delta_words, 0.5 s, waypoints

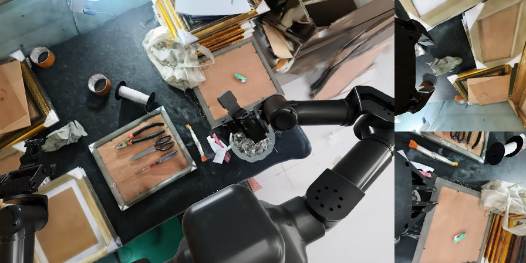R 127 886 187, -23 91 33, 77 -3 63, 27. L -552 833 48, -19 82 54, -16 -57 81, 104. Camera 967, 0 99 14, 100 0 0

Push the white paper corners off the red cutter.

R left 32 down 9 near 100 tipaway 1 cw 9 tipleft 3 close 1 L right 0 tipaway 0 open 1
